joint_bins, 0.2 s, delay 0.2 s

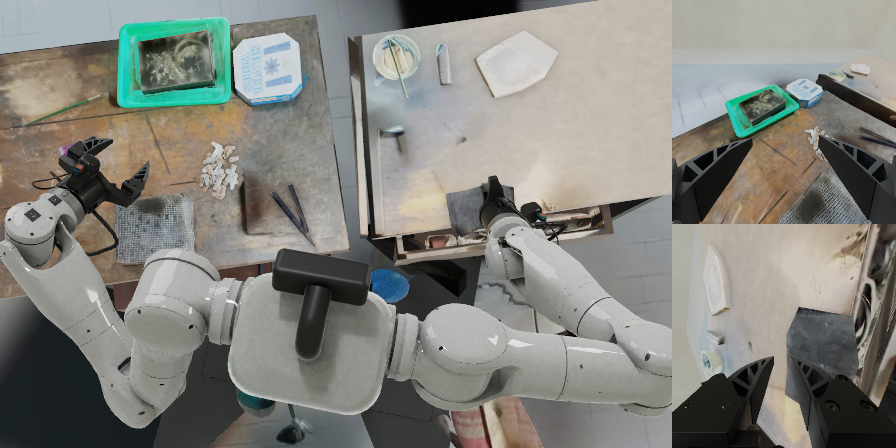R joints -41 -6 -11 -119 159 -23 -11, 342 -267 40, 57 18 -80, -73 -33 -60, 22. L joints 122 -80 -153 -119 2 29 -82, 254 414 182, 75 -31 -58, -36 -93 2, 90. Camera -33 -38 1691, 15 3 -99, 19 -98 0

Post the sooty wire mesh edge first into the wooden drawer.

100 106 114 153 159 110 217 117 128 128 128 128 128 128 128 255
